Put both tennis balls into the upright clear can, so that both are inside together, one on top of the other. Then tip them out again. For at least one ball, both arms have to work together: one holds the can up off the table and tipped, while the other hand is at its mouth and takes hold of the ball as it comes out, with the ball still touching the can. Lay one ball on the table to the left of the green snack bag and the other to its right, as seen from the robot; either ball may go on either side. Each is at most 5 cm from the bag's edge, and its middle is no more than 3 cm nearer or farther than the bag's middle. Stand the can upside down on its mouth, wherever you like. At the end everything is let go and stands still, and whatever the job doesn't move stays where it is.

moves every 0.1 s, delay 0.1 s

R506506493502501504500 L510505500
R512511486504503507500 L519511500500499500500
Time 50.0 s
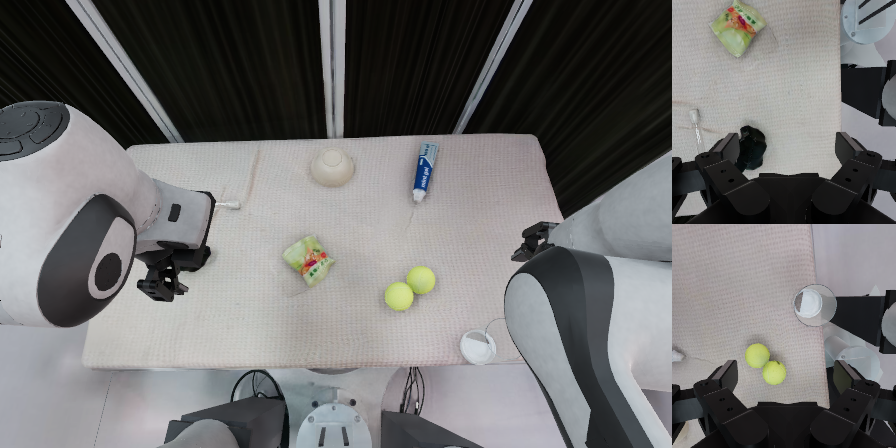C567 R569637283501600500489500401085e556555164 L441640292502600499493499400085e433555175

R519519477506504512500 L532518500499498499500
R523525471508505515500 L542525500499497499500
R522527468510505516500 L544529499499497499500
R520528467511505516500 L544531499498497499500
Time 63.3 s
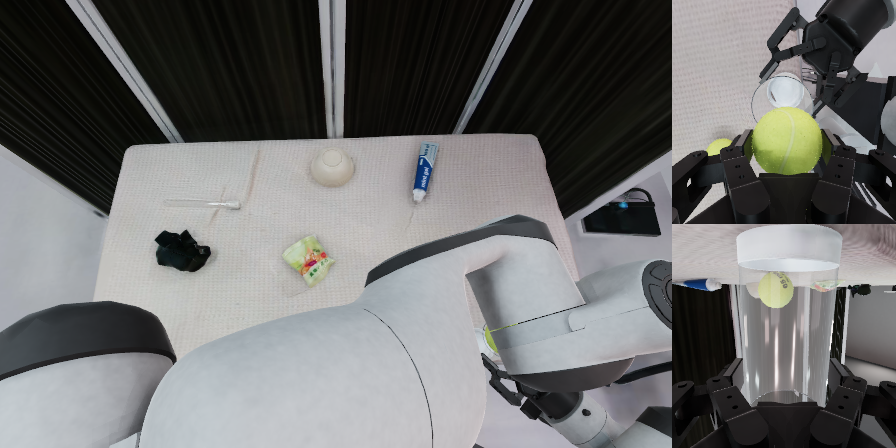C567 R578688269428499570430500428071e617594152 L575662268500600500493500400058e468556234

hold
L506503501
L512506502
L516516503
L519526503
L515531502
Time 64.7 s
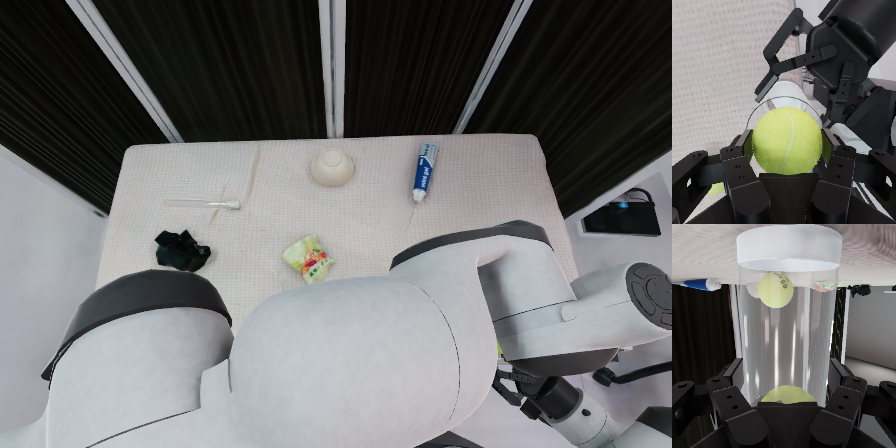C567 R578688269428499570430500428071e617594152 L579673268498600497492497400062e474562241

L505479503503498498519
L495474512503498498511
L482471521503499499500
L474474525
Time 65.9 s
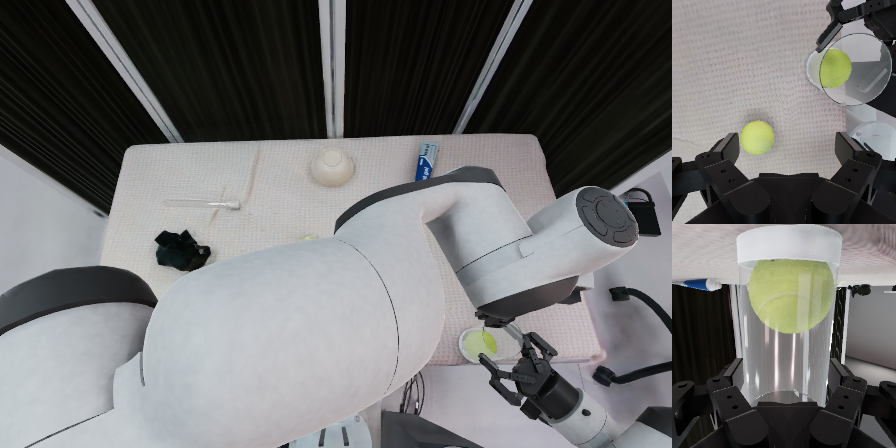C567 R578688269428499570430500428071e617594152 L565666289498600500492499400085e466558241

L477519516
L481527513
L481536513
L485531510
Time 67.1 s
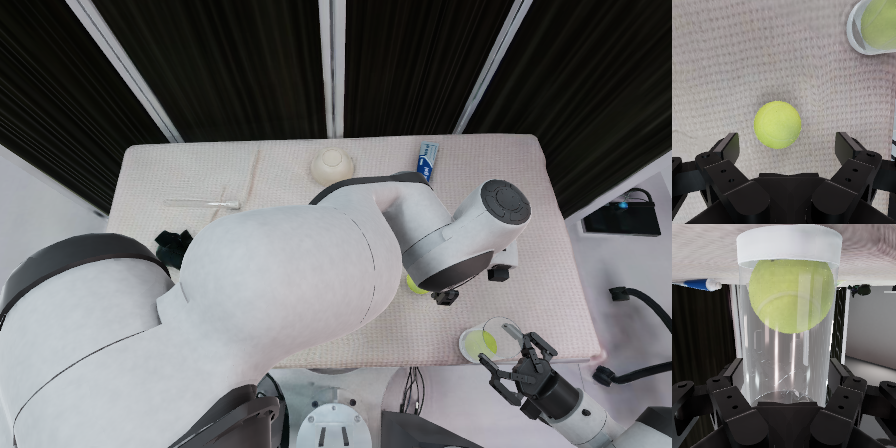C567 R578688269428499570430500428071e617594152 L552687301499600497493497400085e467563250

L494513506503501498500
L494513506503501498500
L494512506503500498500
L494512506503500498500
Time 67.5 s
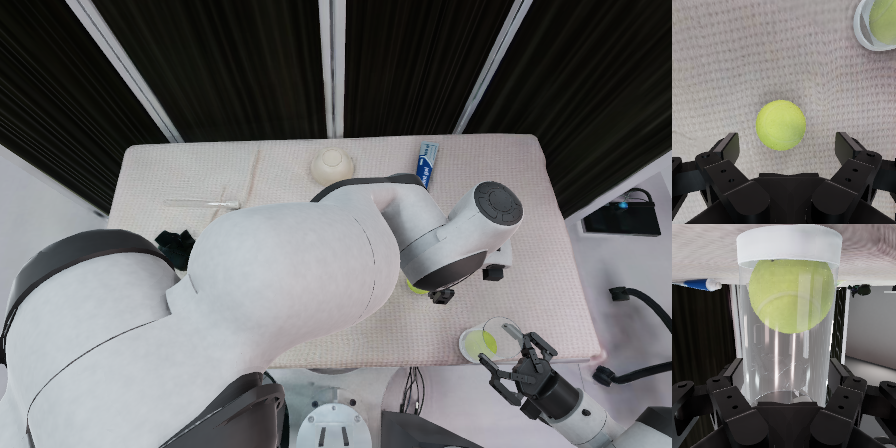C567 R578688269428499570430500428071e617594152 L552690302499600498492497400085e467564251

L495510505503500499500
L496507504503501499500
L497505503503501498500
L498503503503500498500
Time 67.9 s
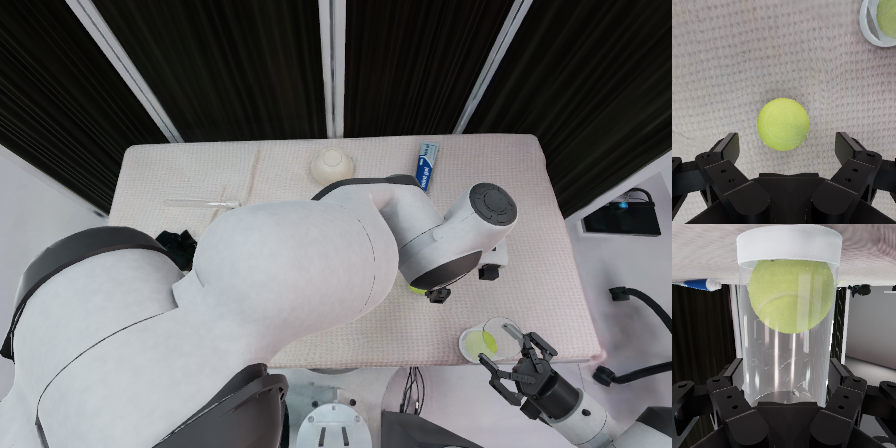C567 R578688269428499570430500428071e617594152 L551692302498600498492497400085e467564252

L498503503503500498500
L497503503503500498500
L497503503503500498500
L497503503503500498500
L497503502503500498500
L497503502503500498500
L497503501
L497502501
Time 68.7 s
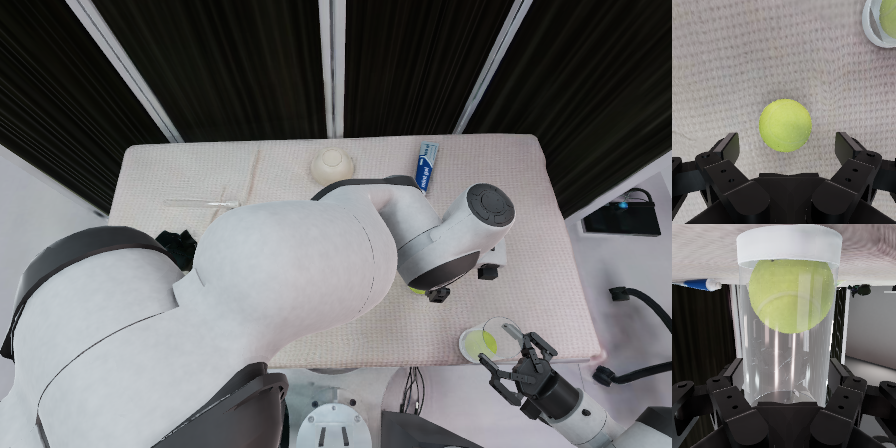C567 R578688269428499570430500428071e617594152 L551692303499600498492498400085e467564252

L497501501
L497501501
L497501501
L498501501
L498501501
L497501500
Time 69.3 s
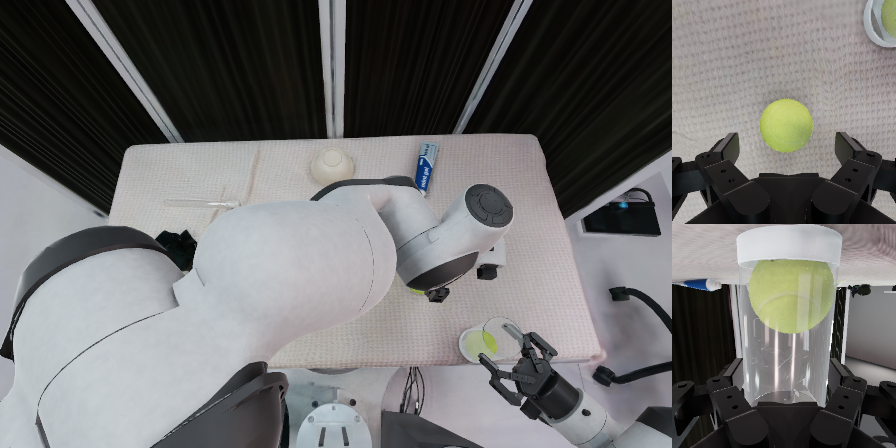C567 R578688269428499570430500428071e617594152 L551693303500600499492499400085e467564252

L498500500
L498500499
hold
hold
R500500500499500499514 L498506500
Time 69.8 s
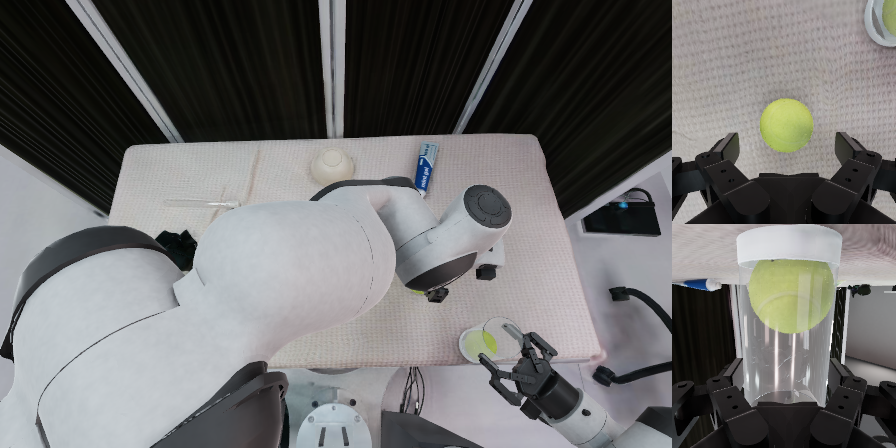C567 R578688269428499570430500428071e617594152 L550693303500600499492499400085e467564252

R500500500499500499507 L499512500
R500500500499500499507 L499523499
R499498500 L500532499
R495494502 L502534499
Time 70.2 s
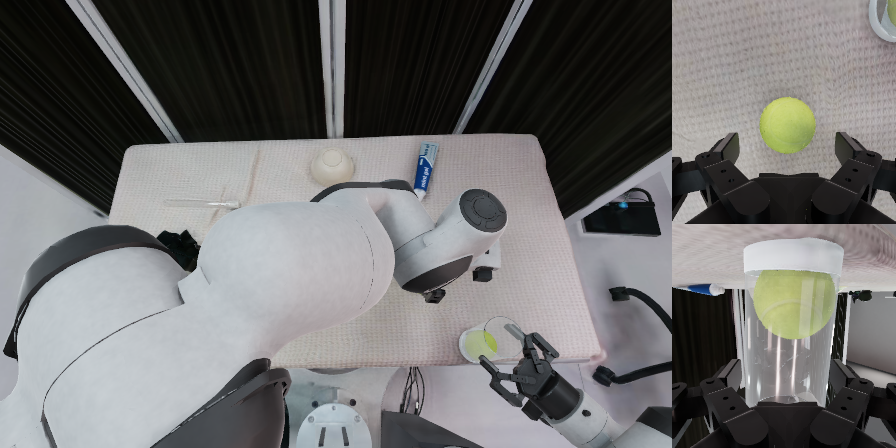C567 R579690269429502570430501429078e617594153 L550696303500600500491500400085e468565253

R493493504 L502532499
R492493506501499503500 L503523500
R492493507501499503500 L504515501
R493492506502500503500 L504507502
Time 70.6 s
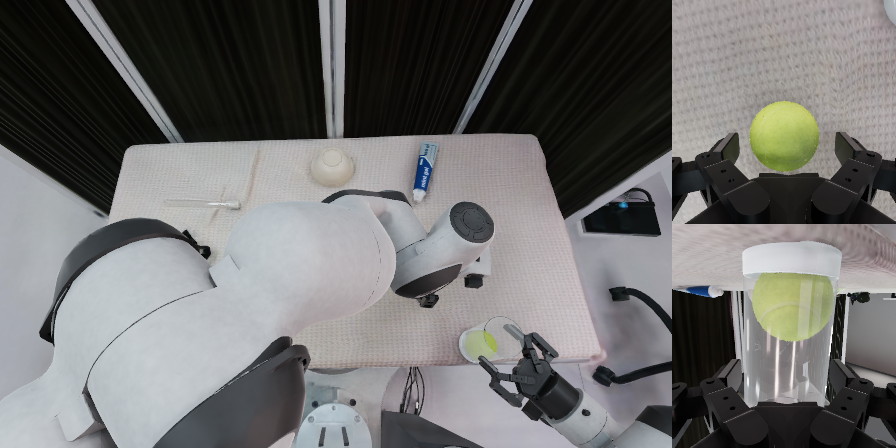C567 R578690269428503570430501428078e617593153 L549705302500600499491499400085e471569256

R494492506502500503500 L505503502
R495492505502501503460 L505501503501499500460
R495492505502501503460 L505501503501499500460
R495491505502501503460 L504501503501498500460
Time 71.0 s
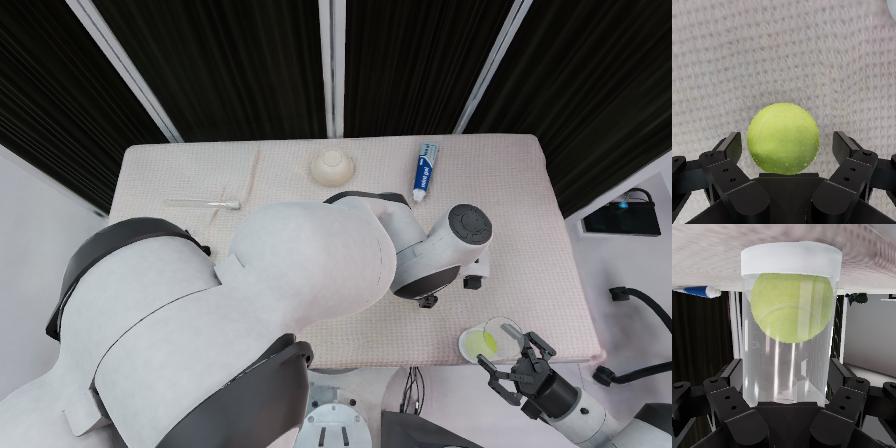C567 R578691269428503569431501428073e618593154 L549706302500600499491499400076e471569256

R495491505502501503460e500502499 L504501503501498500460
R495491505502501503460e500502499 L504490503501498500460
R495492505501501503460 L504480503501498500460
R495492504501500503490 L505465501501498500460
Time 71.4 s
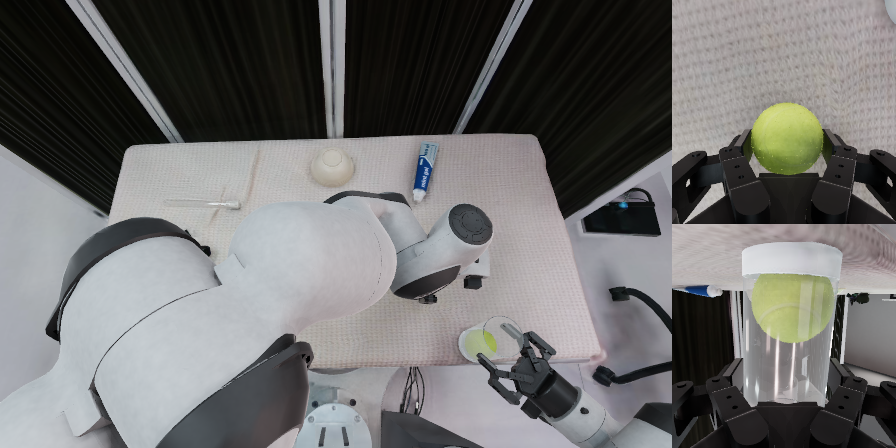C567 R578690269428503569431501428072e618593154 L549705302500600500491500400059e471569256

R495492503501500503490 L505452498501499501460
R495492503501500503490 L503447495
R496492503501501503490 L504444489
R496492503501501503490 L504444486
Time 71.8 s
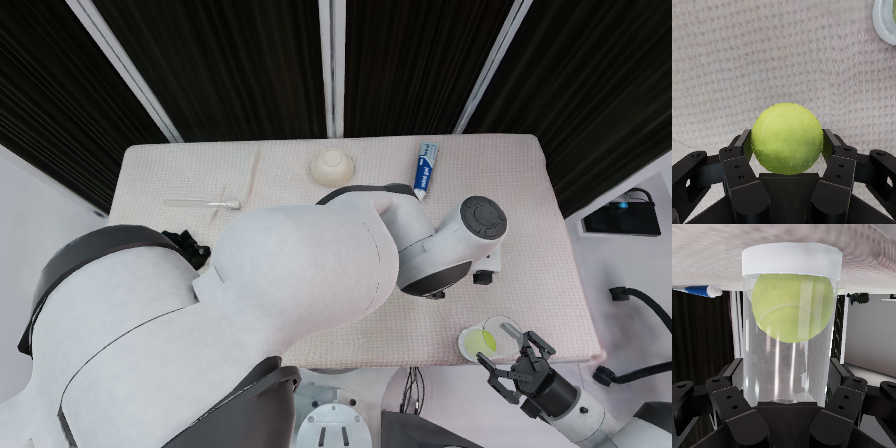C567 R578690270428503569431501428072e618593154 L551695303501600502491502400059e469565252

R495492503501500503490 L504448483497499501490
R495492502501500503490 L506449481497499501490
R496492502501500503490 L507450479497500501490
R496492502501500503490 L508452478
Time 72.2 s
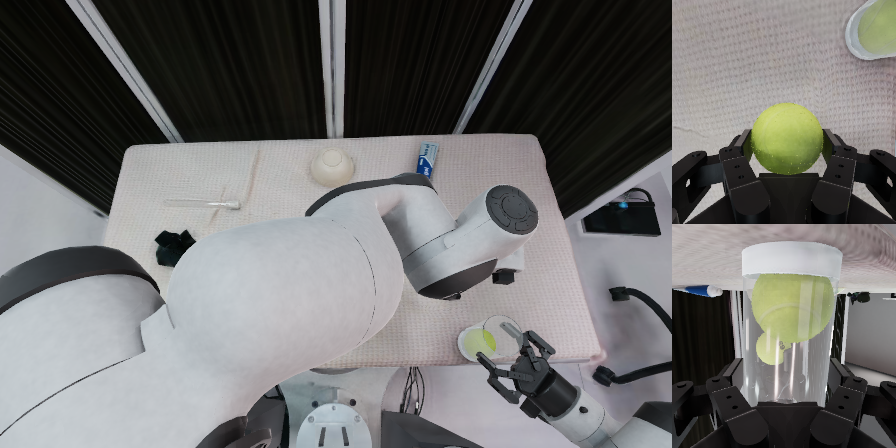C567 R578690270428502570430501428072e618593154 L554681300500600503491503400059e466560245

R496492502501500503490 L511453475
R496492502501500503490 L513455471497500501490
R496492502501500503490e500498502 L514458470497500501490
R496493502e501497503 L519468464
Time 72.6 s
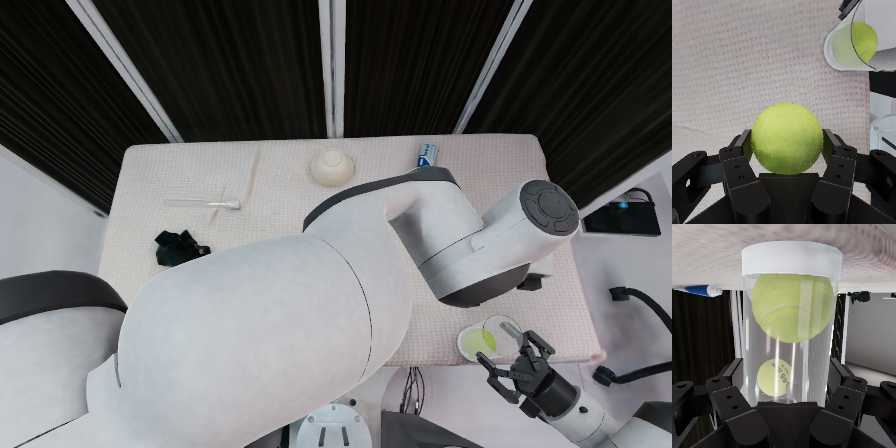C567 R577690270428502570430500428072e618593154 L558669295500600503490503401059e464556240

R497494501 L522476459497500501490
R498495500 L523484458497499501490
R499495499 L523490458497499501490
R500495499 L520492463497499501490
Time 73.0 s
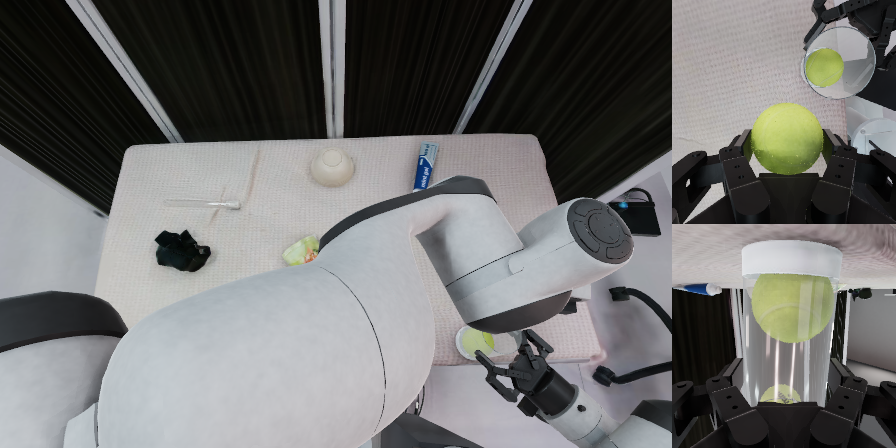C567 R577689271429501570430499429072e618593155 L564663285501600503488503401059e464555236

R500496499 L518494468497498501490
R500496499 L515495474497498501490
R500496499 L512496481497498501490
R500497500 L510497484497498502490
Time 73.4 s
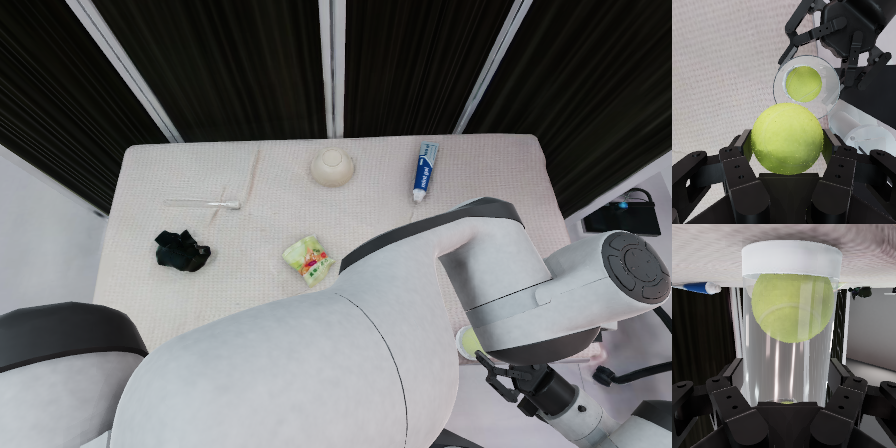C567 R577689270428500570430499428072e618593155 L569662276501600503487503401059e465555234

R500498500 L509497486497498502490
R500498500 L510498487497498502490
R500498500 L510498487498498502490
R500498500 L510498487498498502490
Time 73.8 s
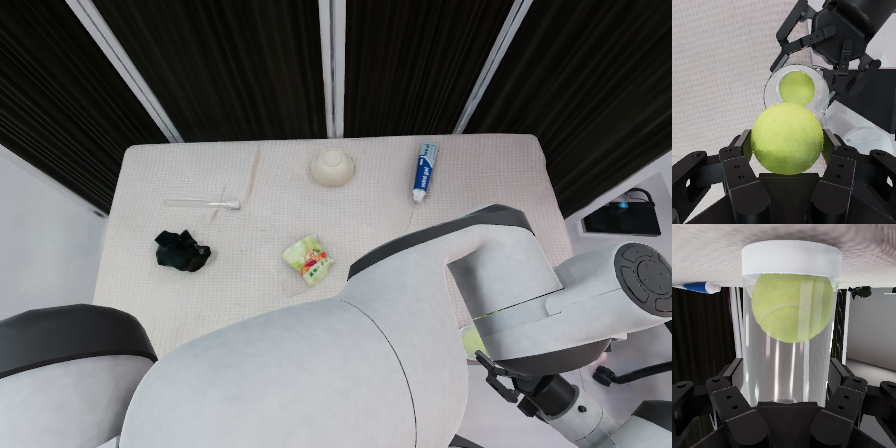C567 R577689270428500570430499428072e618593155 L571662273501600502487502401059e466555234

R500498500e501495505 L509497487498498502490
R500498500e501495505 L508497489
L506497492
L505497494
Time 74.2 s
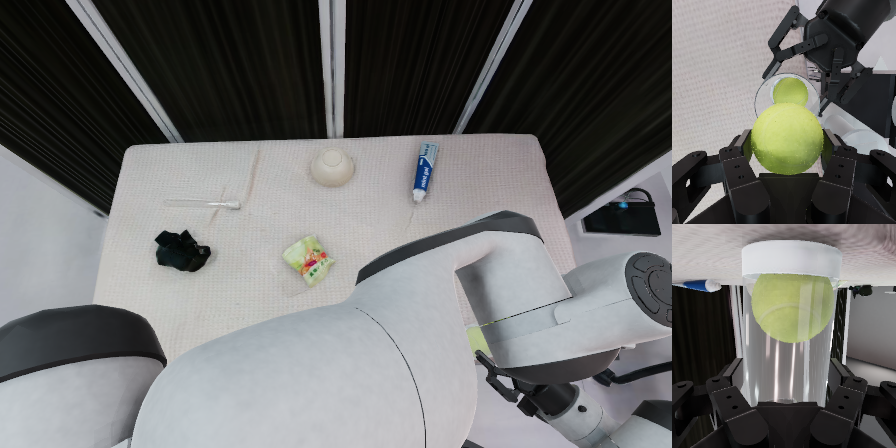C567 R576688271428500570430499428072e618592156 L573663271502600502487502401059e467556234

L504497496
L503497496
L503497496
L503498496
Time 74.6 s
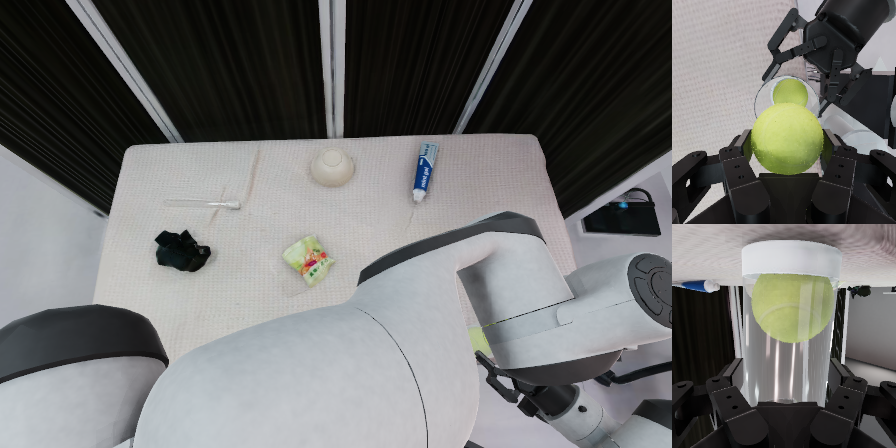C567 R576688270428500570430499428072e619591157 L573662270502600501487502401059e467556234

L503498496
L503497496
L503497496
L503497496
L503497496
L503497496
L503498496
L503499497
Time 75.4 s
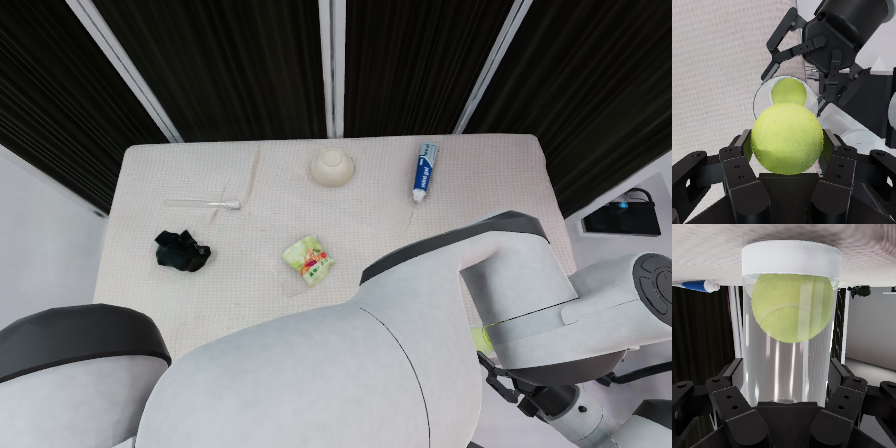C567 R576688270428500570431499428072e618591157 L574662270500600501488501401059e468556234

L502500499
hold
hold
hold
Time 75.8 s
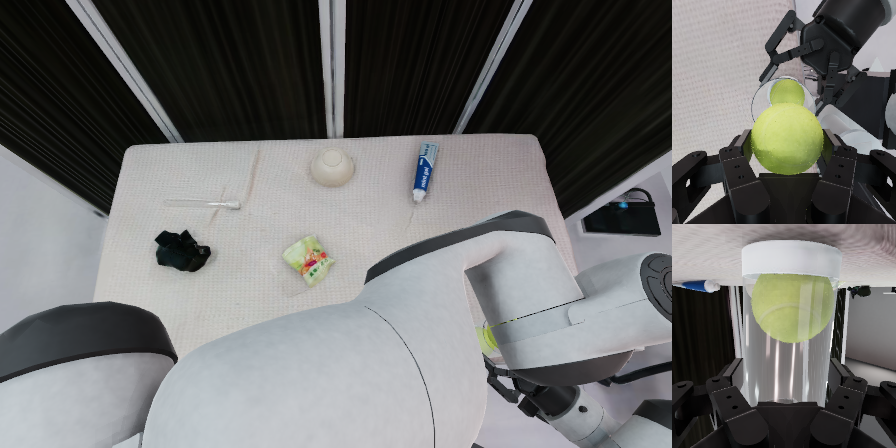C567 R577688270428500570430500428072e618591157 L574662269500600500488500401059e468556234

hold
L505502500
L510504501
L512513501
L513522502
L509526502
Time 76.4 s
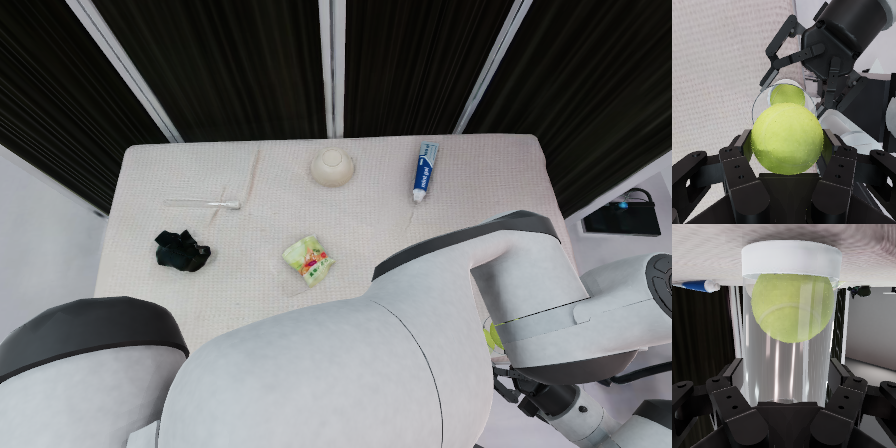C567 R577688270428500570430500428072e618591157 L576663269500600500489500401059e470558236

L507527502
L506521503
L506515504501500497490
L506507504502500497490
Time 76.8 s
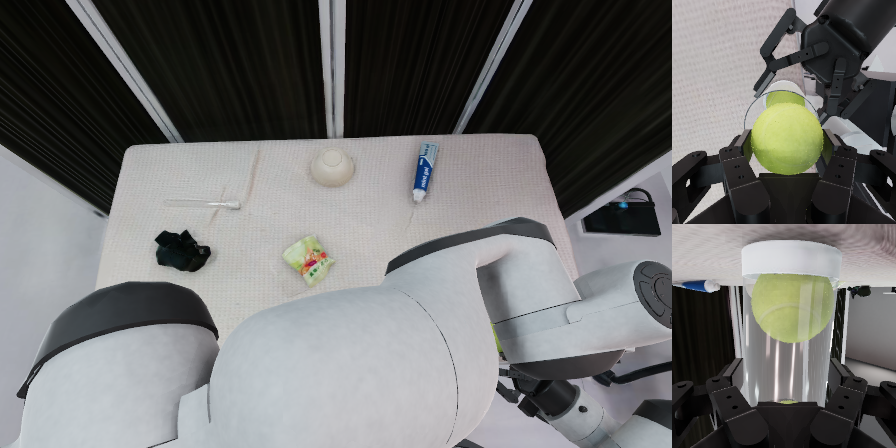C567 R577688270428500570430500428072e618591157 L577670269498600499489498401059e473560239

L504503504502501497490
L504501503502501497526
L504501503502500497526
L504491503501500497526
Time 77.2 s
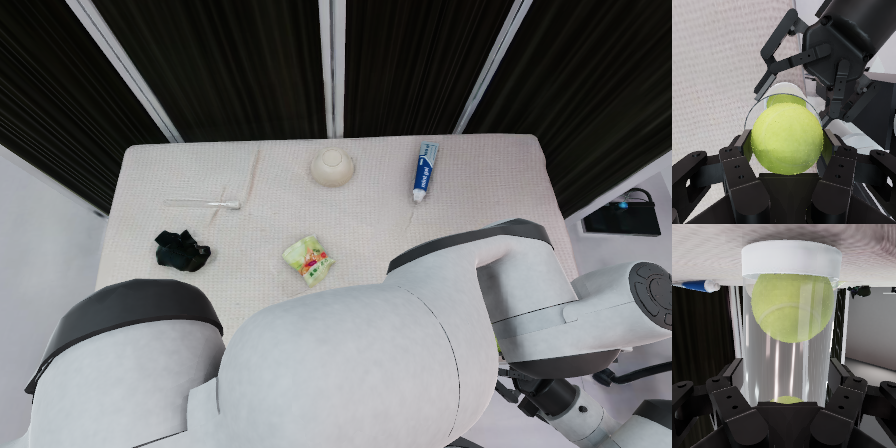C567 R577688270428500570430500428072e618591157 L577671269498600499488499401063e473561239

L503481503501500498519
L502470503501500498510
L499461501
L497467499
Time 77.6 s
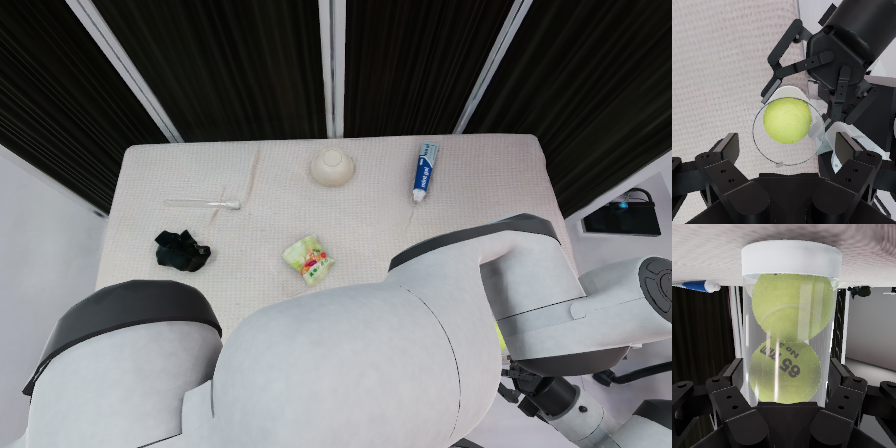C567 R577688270428500570430500428072e619591157 L579667271499600500489500401085e473560239

L496477496
L495489495
L495496494
L495499494
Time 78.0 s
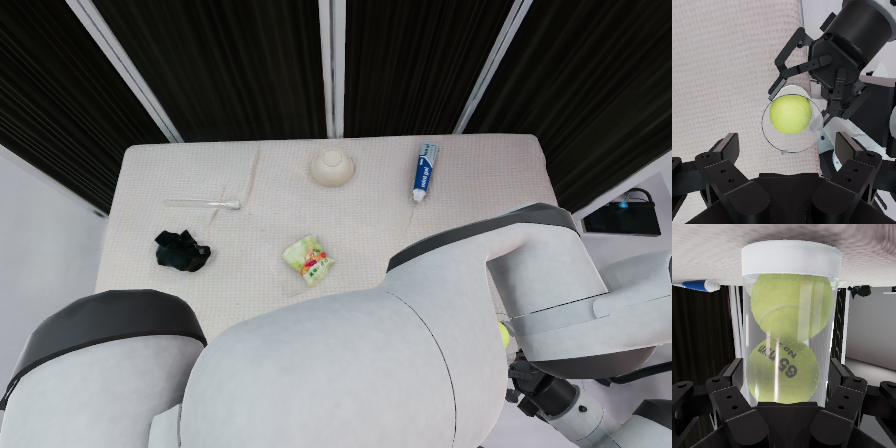C567 R577688270428500570430500428072e619591157 L579661271499600502489502401085e471559237

L495499494
L495499494
L495499495
L495499495
L495499495
L495499495
L495499495
L495499496
L495499497
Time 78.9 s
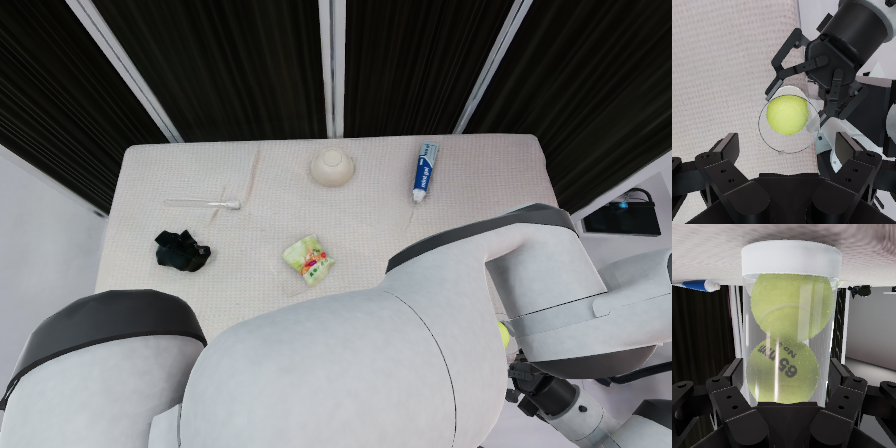C567 R577688270428500570430500428072e619591157 L579661270500600500489500401085e471559237

L495498499
L496498500
L497498501
L498499502
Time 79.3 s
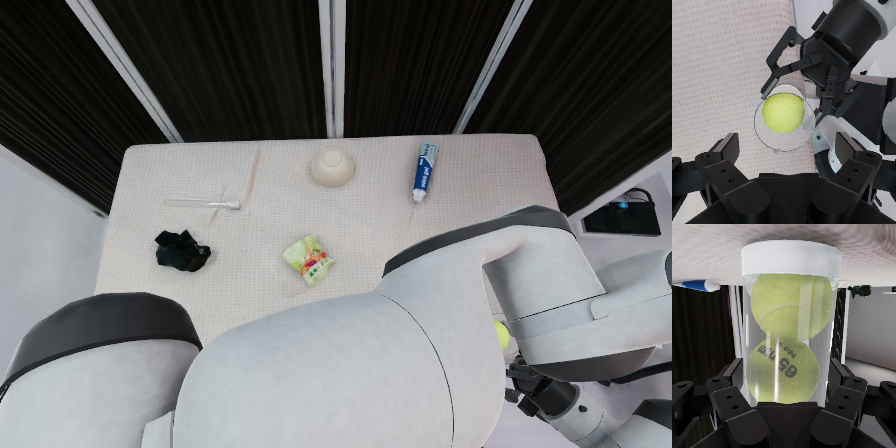C567 R577688270428500570430500428072e619591157 L579661269500600499488499401085e471558236

L498500502
L499501502
L499501502
L499500502
L500500502
L500500502
L500500502
L500500502
L500500502
L491501508500502498473
L482502514499503496473
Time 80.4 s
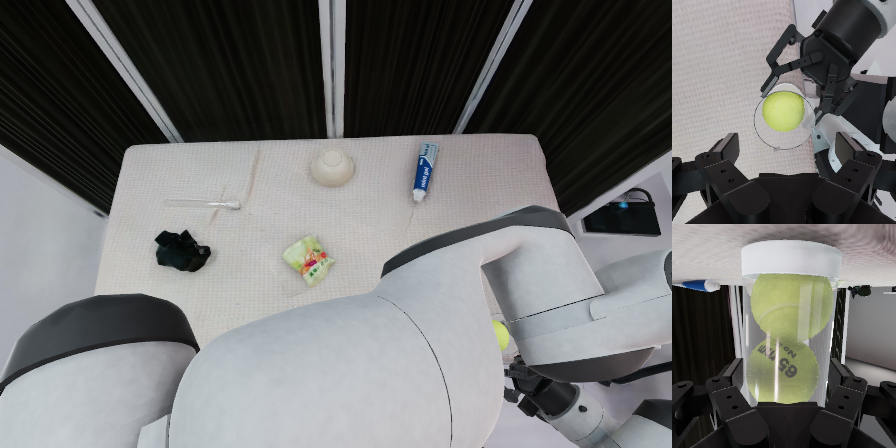C567 R577688270428500570430500428072e619591157 L578661269499600499488499401083e470558236

R500492500498499499490 L471504521499504494477
R499484500497498498490 L463505526499505492486
R499477500495497497490 L461505526499505492495
R493474500492495494490 L459505525499505492500
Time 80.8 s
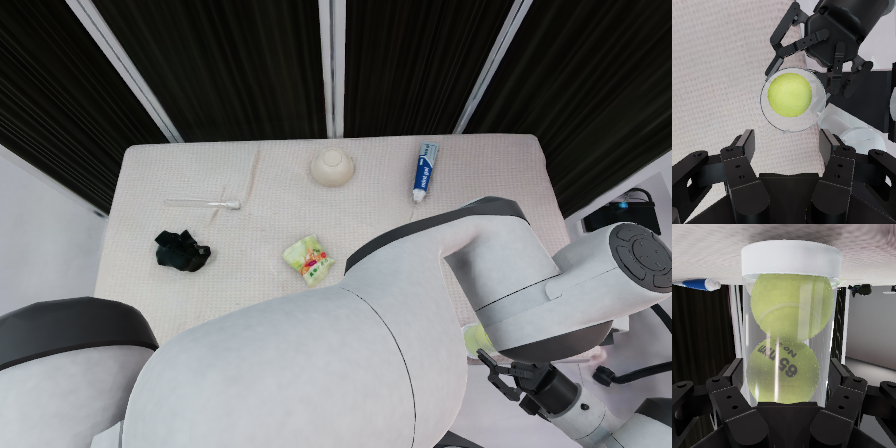C567 R577687272428500569431499428072e618590157 L570662275504600496484497401058e465555235

R487475498488492492490 L459505524499505492500
R481478496485491491490 L460505523500505492500
R476488496482490490490 L460505523500506492500
R473498496481489490490 L460505524500506492500
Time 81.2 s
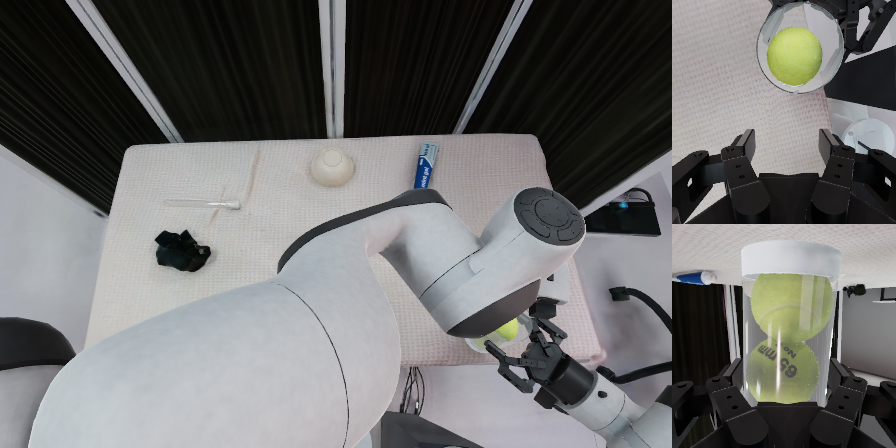C567 R576677275424508565435498424072e612580159 L558663283510599493479495402057e459552231

R473506497481490489490 L461505524500506492500
R474511499481490489490e475455544 L461505525500506492500
R475511500481491489490e475460544 L462505525500506492500
R476513500482491489490 L463505524500506492500
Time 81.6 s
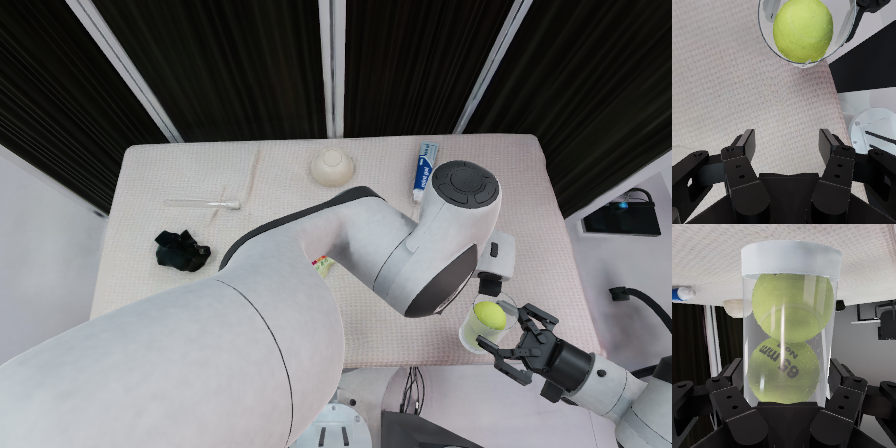C567 R570675277420523555443492419072e606568168 L545665290517598489472494404057e454550229

R476514500481490488490 L463505525500506492500
R476514500481490488490 L462506525500506492500
R477514501482491489490 L463506525500506493500
R477514502482491489490 L463506526500506493500
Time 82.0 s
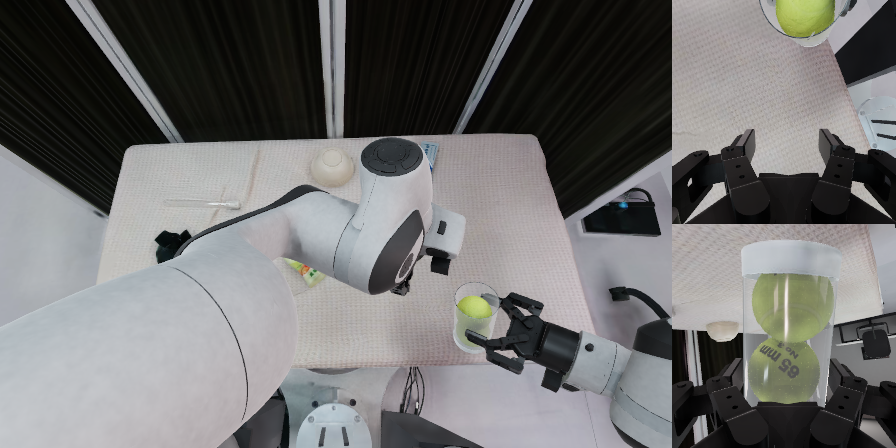C567 R564675279418538542450485415072e600561177 L533667297524596486467495406057e450549228

R478514503482491489490e475476543 L463506525499506493500
R480514504483491488490e474477545 L464506524498507493500
R482514505482490488490 L463509522497508492500
R482514506482490487490 L464512522496509491500
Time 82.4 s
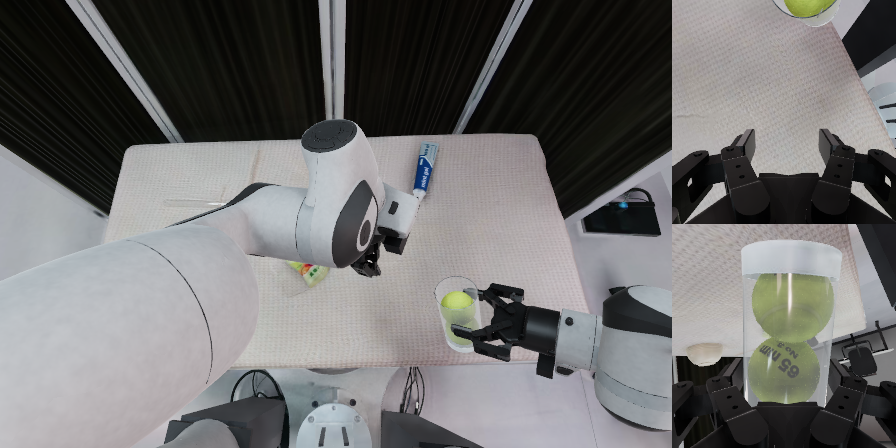C567 R557676281418550529456477413072e596556185 L521668305531594484461497408057e448549229

R484513506482491488490 L468514520495510490500
R481513507481489487490 L479523514494511489500
R479513507479487486490 L490531509493513487500
R476513507477485485490 L505533503493513487500
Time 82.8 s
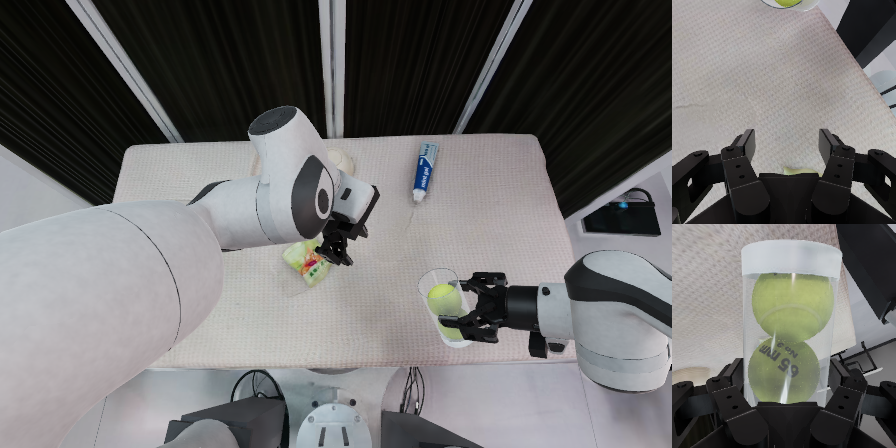C567 R551676285421560514461468414072e589552195 L509672310538590479453499412057e446550233

R476514508475484484490 L515533500493512488500
R478515508475484483490 L516523501495508492500
R482516507476485483490 L514514504496505495500
R489517504481488484490 L511506506497503497500
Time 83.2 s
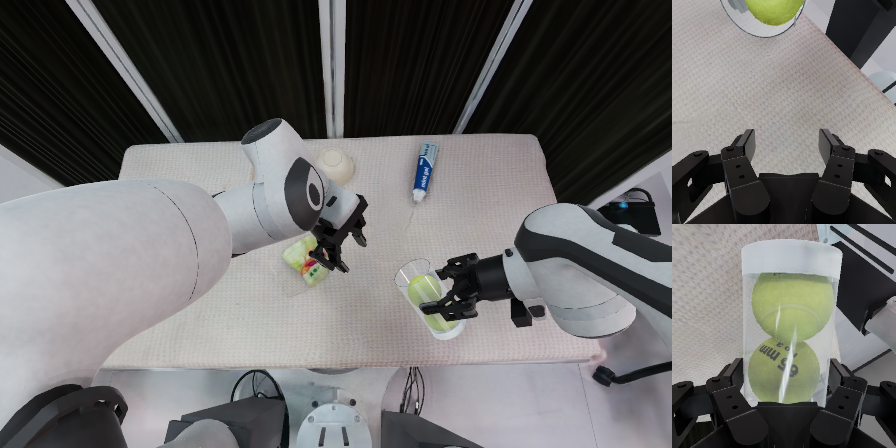C567 R541675289428568491468455416072e578549209 L509680308545585471444500417057e446552240

R493517502483489486490 L510501506498502498500
R496516500485491488490 L509501506
R498514499486492489490 L508501505
R498513499488493490490 L507502504
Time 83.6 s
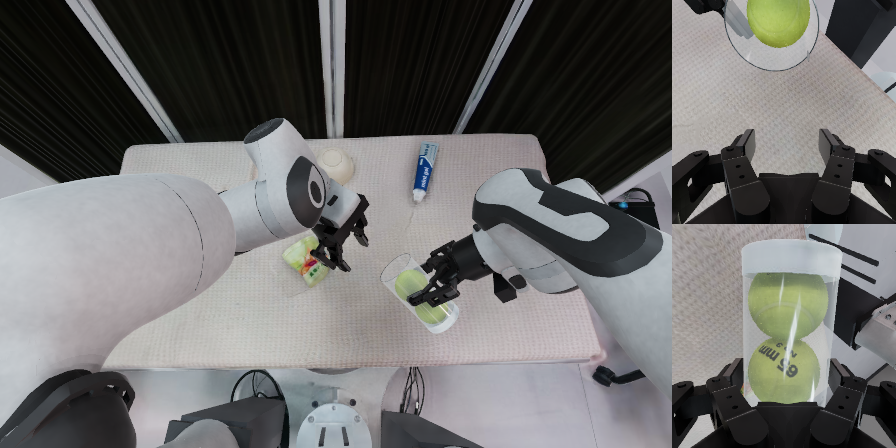C567 R537676292436573475471447420072e564548220 L510680309545584470444501417057e447553242

R500512498490494492490 L507503504
R499512497491494492490 L507503504
R499511497491494493490 L507503504
R498511497490494493490 L507503504
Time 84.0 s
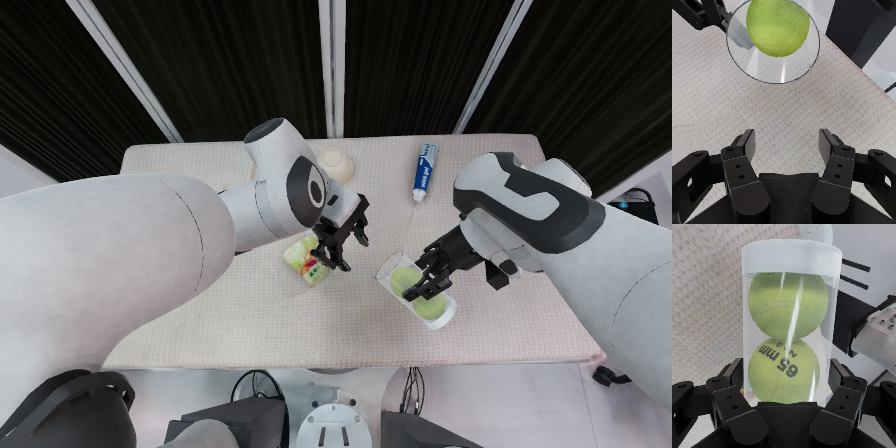C567 R535677293441574467472444422072e556550225 L510680309545584470443501418057e447553242

R499511497491495493490 L507503504
R501512496493496494490 L506503504
R503512495494497495490 L505503503
R504511493495498496490 L502502502
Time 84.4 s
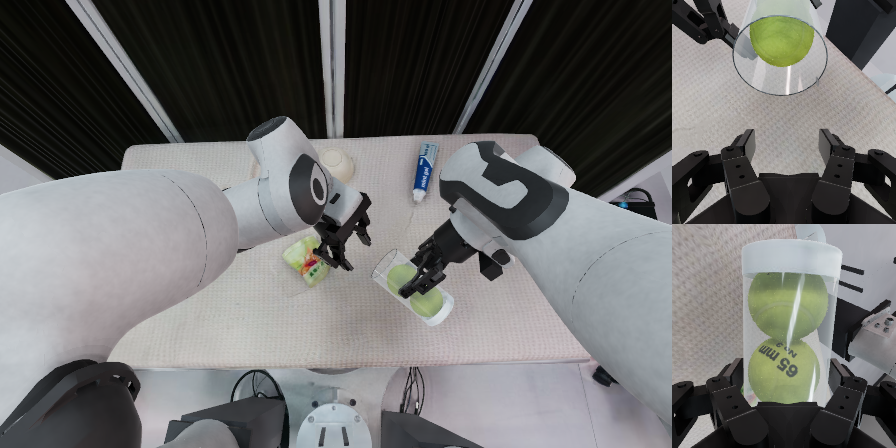C567 R533677294445574462473441424072e552551228 L512680309546583469443501418057e447553243

R504510492496499496490e494503507
R504509492496499497490
R504509492496499497490
R504509492496499497490 L498499499
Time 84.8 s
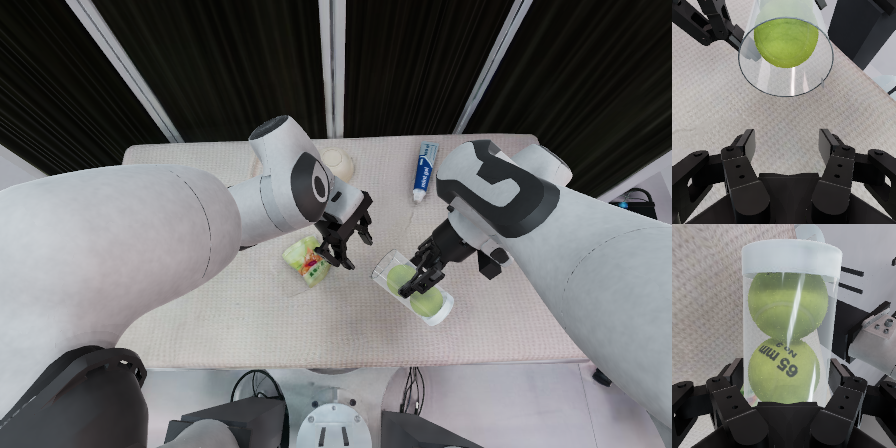C567 R533677294446574461473441424072e551552229 L512681310546583468443500418057e447554245

R505508493496499497490 L498499499
R505508493497499497490 L498499499
R505508493497499497490
R505509492497499497490
R505509492496499497490
R505509492496499497490
R505509492497499497490 L502498496
R505509492497499497490 L505497493
R504506493494499493490 L505497493
R502503494491499489490 L503497494
R500499496487498484490 L501498496
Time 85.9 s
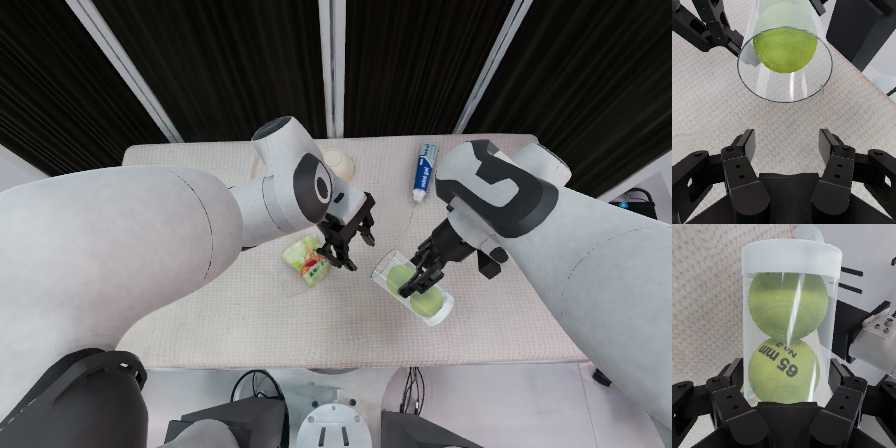C567 R533677294447575461471440425072e550552229 L514681309546583467442500419057e447554245

R497495497484498480490 L499498497
R495495499482498477490 L499499497
R496497500482498476490 L499499497
R499502500485498480490 L499499497
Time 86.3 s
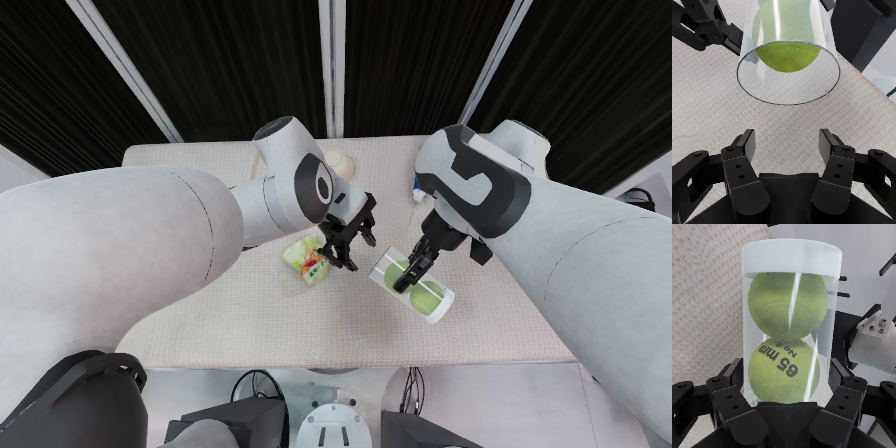C567 R531673295458577452462437433072e548552230 L514681309546583467442501419057e447554245

R502505500487498482490 L499499497
R504507499487498483490 L499499497
R504506498487498484490 L499499497
R504506498489498485490 L499499497
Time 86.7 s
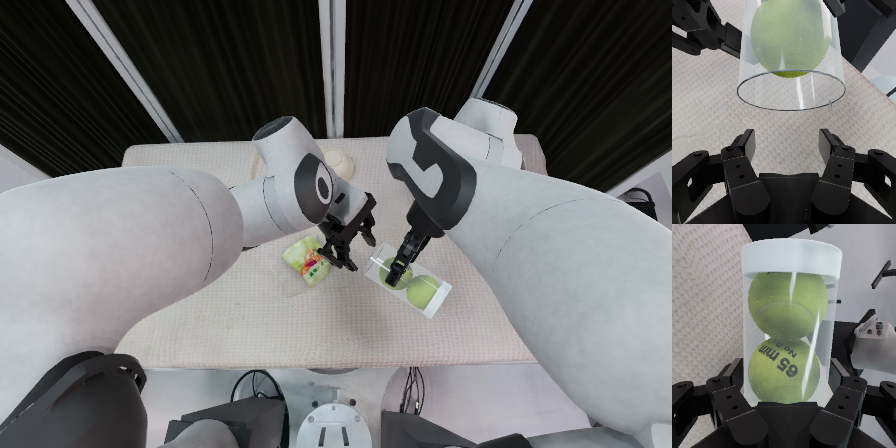C567 R529670296469577444453436439072e542555233 L514680309546583467442501419057e447554244

R503506499489498485490 L499499498
R503505498489498485490 L500500499
R504506497491498488490
R505508497493498491490
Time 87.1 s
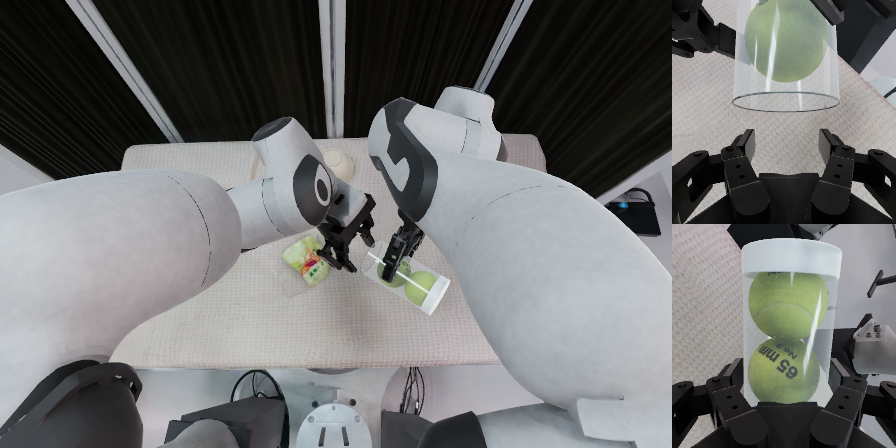C567 R527669297477575438447437444072e537558235 L513680308546583468442500418057e447553243

R506510496495498493490
R507510494496499495490
R507509494496499495490
R507508493496499496490
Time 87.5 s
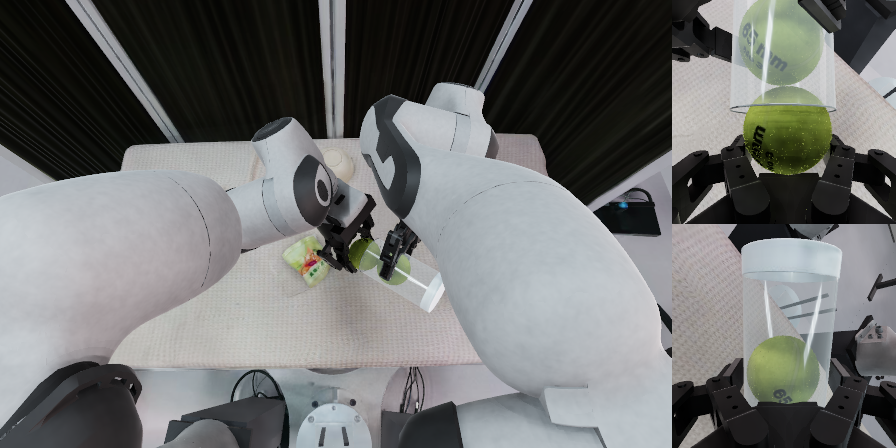C567 R527669298479575437445438444072e535559237 L514680308546583468442500418057e447553243

R507508493496499496490 L501501501
R507509493496499496490 L501501502
R507509494496499496490 L501501502
R507509494496499496490 L501501502
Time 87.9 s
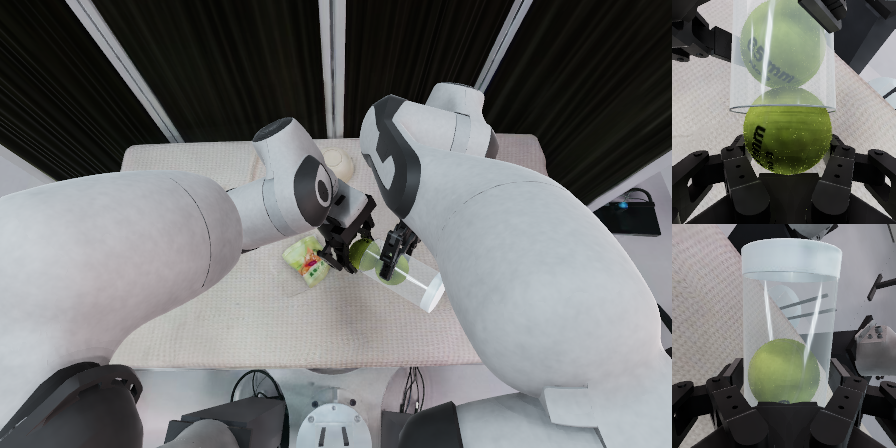C567 R527669298479575437445438445072e535559237 L514680308545583468442500418057e447553243

R507509494496499496490 L501501502
R507509494496499496490 L501501502
R507509494496499496490 L501501502
R506508495497499496490 L500501502
R505507497498499497490
R502504499
